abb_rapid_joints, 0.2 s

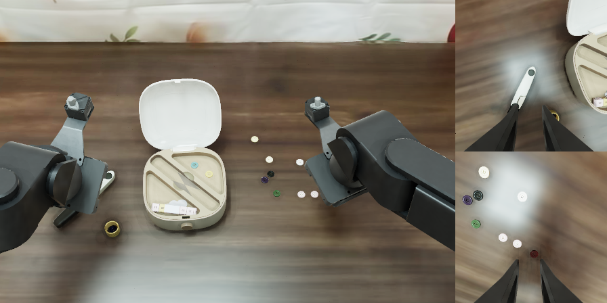R joints -52 32 73 -82 -63 -21 70, 492 -166 33, 15 9 -98, 44 -90 -1, 24. L joints 60 -41 -88 101 77 46 -47, 479 179 74, 41 -11 -90, -26 -96 0, 27. Camera 103 -14 770, 52 0 -85, 0 -100 0
T_ROB_R: MoveAbsJ [-52.0,32.4,72.8,-82.4,-63.3,-20.7,70.4], vmax, fine, tool0;
T_ROB_R: g_MoveTo 23.7;
T_ROB_L: MoveAbsJ [60.1,-41.1,-87.6,101.0,77.1,45.9,-47.0], vmax, fine, tool0;
T_ROB_L: g_MoveTo 27.2;

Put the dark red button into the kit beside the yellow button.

T_ROB_R: MoveAbsJ [-52.0,32.5,72.9,-81.6,-63.1,-20.2,69.9], vmax, fine, tool0;
T_ROB_R: g_MoveTo 25.1;
T_ROB_L: g_MoveTo 28.0;
